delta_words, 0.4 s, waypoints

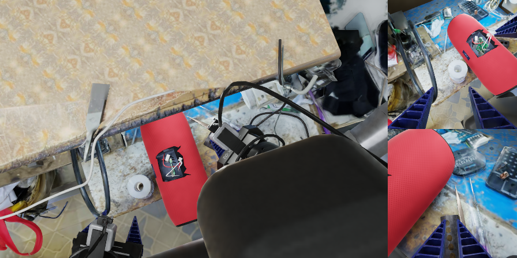R 49 1056 149, -57 71 42, 58 -1 81, 18. L -145 957 -21, 14 66 74, 98 1 -20, 57. Camera 1107, 0 99 16, 100 0 0

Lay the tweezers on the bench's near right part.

R left 14 down 19 away 25 tipaway 8 ccw 2 tipright 5 close 1 L right 0 tipaway 0 close 1
